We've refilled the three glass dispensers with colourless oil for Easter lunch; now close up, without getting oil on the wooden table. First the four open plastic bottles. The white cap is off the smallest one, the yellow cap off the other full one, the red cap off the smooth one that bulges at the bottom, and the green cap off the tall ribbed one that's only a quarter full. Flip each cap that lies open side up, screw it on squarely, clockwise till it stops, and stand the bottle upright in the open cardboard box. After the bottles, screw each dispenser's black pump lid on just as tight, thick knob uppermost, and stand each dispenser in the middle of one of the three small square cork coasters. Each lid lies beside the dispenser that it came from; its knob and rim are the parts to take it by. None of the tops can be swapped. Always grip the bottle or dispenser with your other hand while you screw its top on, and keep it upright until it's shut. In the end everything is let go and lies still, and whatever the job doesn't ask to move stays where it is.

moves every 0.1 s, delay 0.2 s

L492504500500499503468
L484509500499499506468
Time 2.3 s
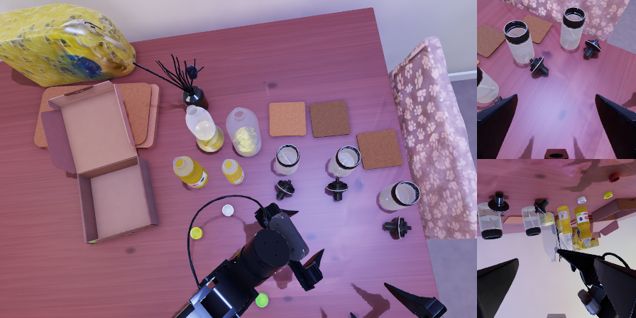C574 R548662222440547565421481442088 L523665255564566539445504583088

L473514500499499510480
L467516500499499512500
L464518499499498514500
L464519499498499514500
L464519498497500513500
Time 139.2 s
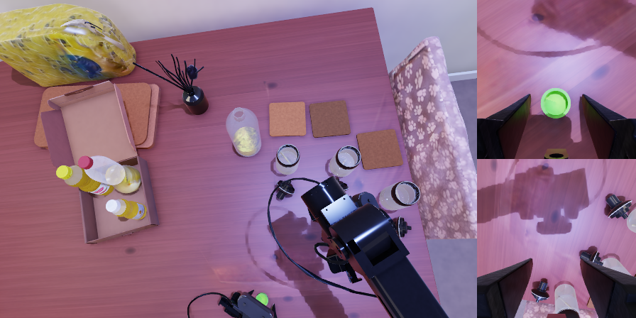C574 R531667253497600501468498595055 L496709213525586543413501549058

L499500500500500501460
L500499500500500500470
L500500500500500500470
L500500500500500500470
hold
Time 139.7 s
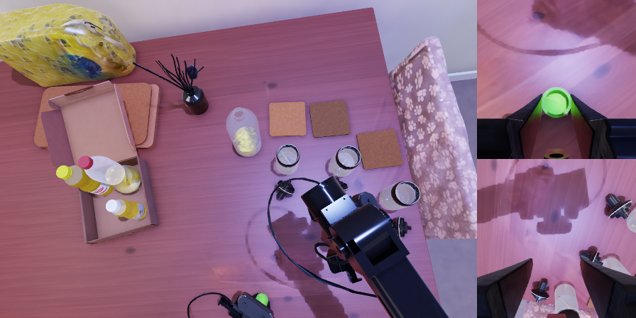C574 R531667253497600501468498595055 L496709213525587543413500549032

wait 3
R499500501502498500500 L500498500
R498500501505496500500 L500496500
R495499502510492501500 L501492500
R493498503514488502500 L501488501
R492498505517485503500 L500486505499499496490
R491498506518484503500 L499486508497498492490
R490497507519484503500 L499485513496496486490
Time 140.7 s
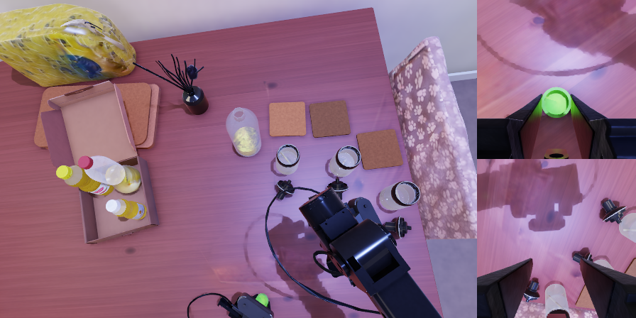C574 R530668252495599513456486589055 L496706214526586543413502549032

R490496507519484503500 L500485516495496482490
R490496507518483503500 L501485516495496482490
R490496507518483504500 L503487514496498484490
R490496506518484504500 L503488512496498485490
R489494506519484503500 L502488512497498486490
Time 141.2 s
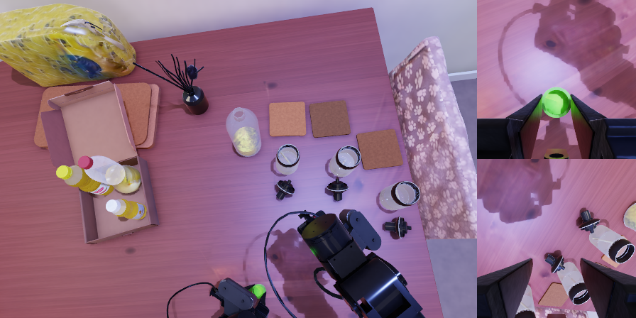C574 R527669253485593535437464569055 L495700221542581540413526541032

R489493507519484503500 L502487512497498485490
R489493507519484503500 L502487512497497485490
R489493506519484504500 L502487512496497485490
R488493505519483504500 L502487513496497485490
R487492505519482504500 L502487513496497485490
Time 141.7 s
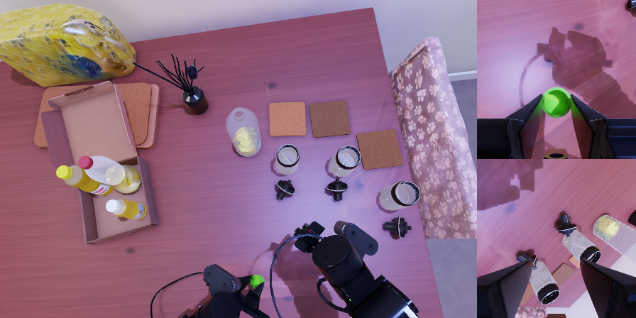C574 R525670254473583550426449544055 L494696226555574538417544535032

R486491505519482505500 L502486512497497485490
R487490505519483505500 L502486512497497485490
R487490504519483505500 L502486513497498485490
R488490504520483504500 L502486513497498485490
R488489504520483504500 L502486513497497485490
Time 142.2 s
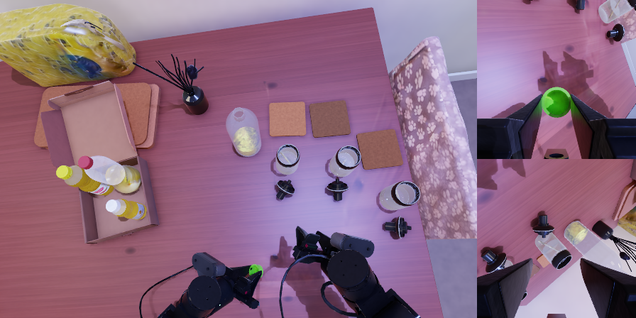C574 R521671254454566560422439508055 L493690233569562538428564526031

R487488503520483505500 L502486513496497485490
R487488503520482505500 L501485513496497485490
R488488502520482504500 L501486512497498485490
R488488502520482504500 L501486512497498485490
R488489501520483504500 L501485512497497485490
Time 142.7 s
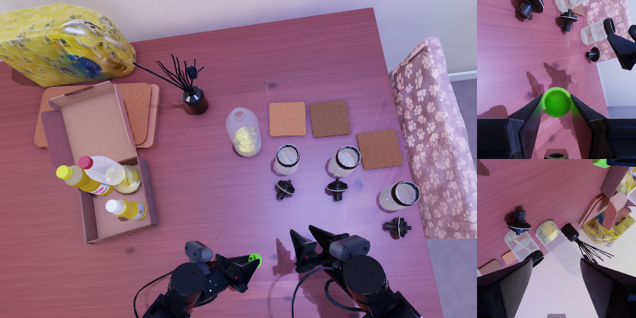C574 R518671255439550561426437477055 L493686239577550539440578518031

R488490500520483504500 L500485513497497485490
R488490500520482504500 L500485513497497485490
R489490500520482504500 L500485513497498485490
R489490499520482504500 L500485512497498485490
R489490498521482504500 L500485512497498485490
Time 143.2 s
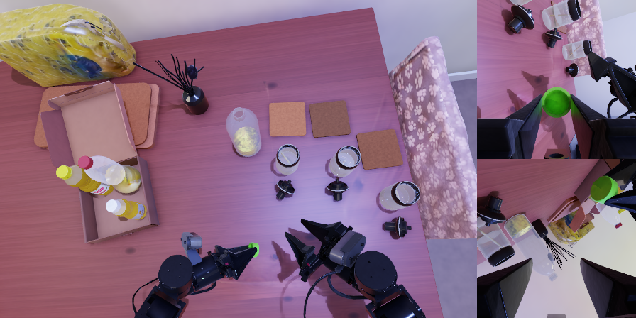C574 R514671255423533554438444446055 L493681245584535542458590510031

R490490497521482504500 L500485512497497485490
R491491497520482504500 L500484512497497485490
R491491496520482504500 L499484512497497485490
R491492496520482504500 L498485512497498485490
R491490496521482504500 L499486511497498486490
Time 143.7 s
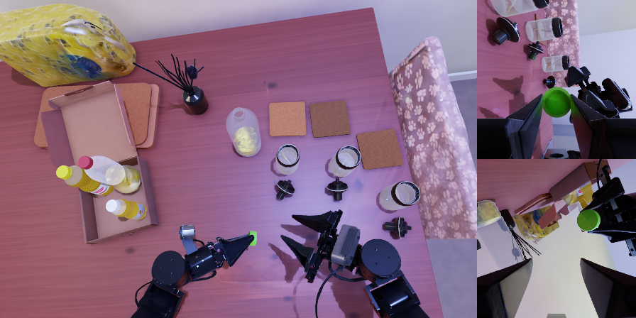C574 R511671256410518539457458420055 L492676251587519545478597503031

R491491496521483504500 L500486510498498487490
R491492496520483504500 L502487508499498489490
R492494496520483503500 L502489506499498491490
R492494496518484503500 L505492503500499495490
R491495495517485503500 L507495501500500497490
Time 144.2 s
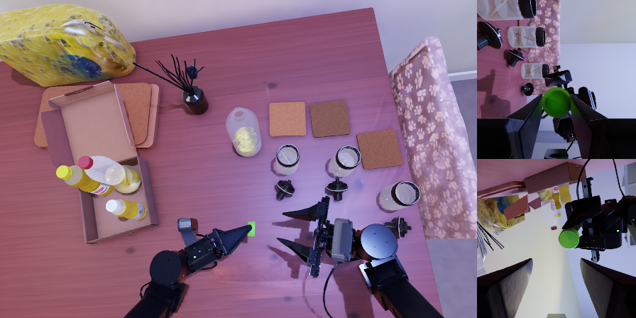C574 R507671256402505519481479404055 L492672256588505548496600497031

R486496495512489502500 L507498501
R484496496508493502500 L506499500
R487497496505495501500 L504498500
R490497498503497501500 L503498500
R490497498 L503499500
